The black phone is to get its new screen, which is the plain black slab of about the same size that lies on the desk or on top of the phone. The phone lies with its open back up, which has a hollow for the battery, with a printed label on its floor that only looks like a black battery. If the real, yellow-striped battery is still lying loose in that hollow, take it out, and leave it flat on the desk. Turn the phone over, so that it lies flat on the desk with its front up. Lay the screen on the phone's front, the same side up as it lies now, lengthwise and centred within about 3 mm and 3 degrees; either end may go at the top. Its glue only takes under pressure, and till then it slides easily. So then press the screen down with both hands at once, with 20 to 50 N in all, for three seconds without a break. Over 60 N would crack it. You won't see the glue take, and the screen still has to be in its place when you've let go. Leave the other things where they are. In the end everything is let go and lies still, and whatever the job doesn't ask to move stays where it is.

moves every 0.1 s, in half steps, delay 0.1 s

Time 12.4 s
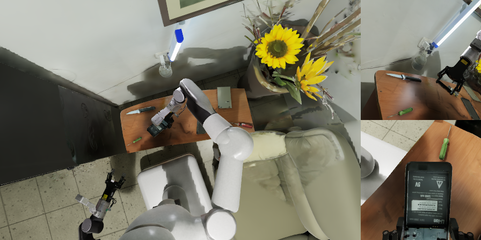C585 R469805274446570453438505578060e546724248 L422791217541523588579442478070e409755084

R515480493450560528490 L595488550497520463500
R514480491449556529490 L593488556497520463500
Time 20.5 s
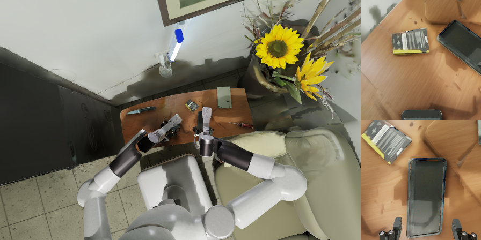C585 R523815269502594534600500493068e591725217 L482823272539586533564500423064e400760197

L494506498
L496506499
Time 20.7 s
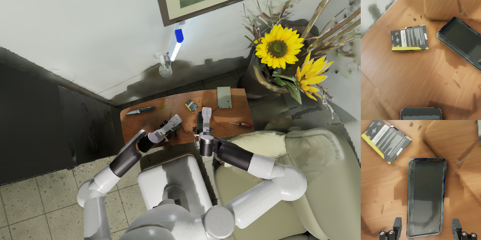C585 R523815269502594534600500493068e591725217 L481824272539586532564500423069e400760197

L497506498
L497506498
R499502502 L497498498
R499504502500502500500 L497490498
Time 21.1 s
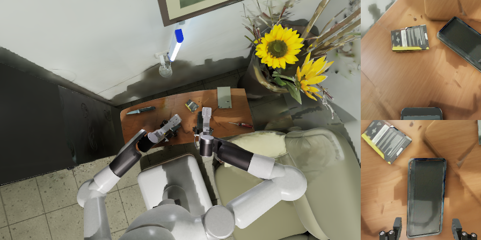C585 R523815269502594534600500493068e590725218 L481824272539586532564500423069e400760197

R498514506 L496470495
R499522512 L498452496502500497500
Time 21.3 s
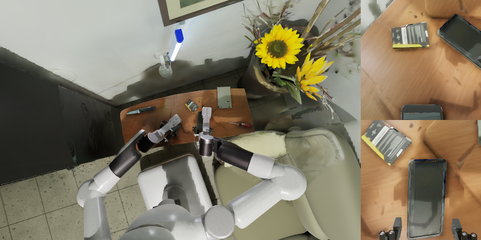C585 R523816270502594535600500492068e590725218 L480822270537587531564500423069e399760196

R498530516 L489444477509500492500
R501534518 L476448452512500487500e425500457
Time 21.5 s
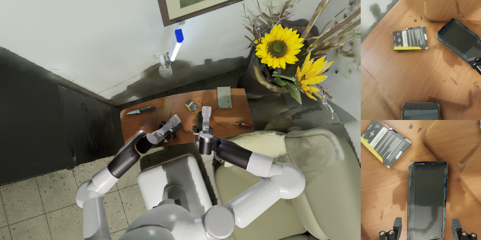C585 R523818271502594535600501492068e589726219 L480818270539586533564501423069e397760195

R502530514 L460450419513500482460e396500426
R502524511 L445446405517500480460
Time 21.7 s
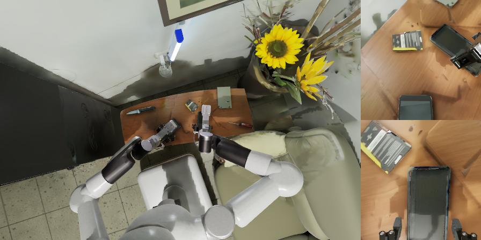C585 R523822274502594534600500492068e588727221 L476811262544581538565501424058e386760187

R501514506 L452454413514500481460
R500506503 L460464429511500485474
